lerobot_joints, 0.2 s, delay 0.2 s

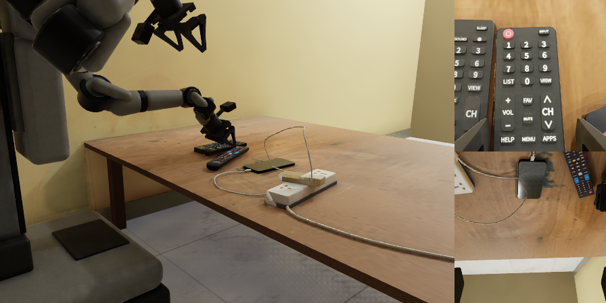R joints 51 79 114 -139 24 -67 -91, 274 -244 354, 56 3 -83, -2 100 3, 89. L joints 8 -36 -7 -83 -27 46 13, 588 -2 34, 69 5 -72, 7 -100 0, 54. Camera -258 -1025 341, 62 75 -25, 77 -64 0
{"right_j1.pos": 50.6, "right_j2.pos": 79.1, "right_j3.pos": 114.1, "right_j4.pos": -138.9, "right_j5.pos": 24.3, "right_j6.pos": -67.1, "right_j7.pos": -91.1, "right_grip.pos": 99, "left_j1.pos": 8.2, "left_j2.pos": -36.4, "left_j3.pos": -7.2, "left_j4.pos": -82.7, "left_j5.pos": -26.8, "left_j6.pos": 45.9, "left_j7.pos": 13.3, "left_grip.pos": 60}

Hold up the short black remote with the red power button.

{"right_j1.pos": 50.6, "right_j2.pos": 79.1, "right_j3.pos": 114.1, "right_j4.pos": -138.9, "right_j5.pos": 24.3, "right_j6.pos": -67.1, "right_j7.pos": -91.1, "right_grip.pos": 99, "left_j1.pos": 7.8, "left_j2.pos": -36.4, "left_j3.pos": -6.4, "left_j4.pos": -80.6, "left_j5.pos": -27.0, "left_j6.pos": 43.7, "left_j7.pos": 13.4, "left_grip.pos": 61}
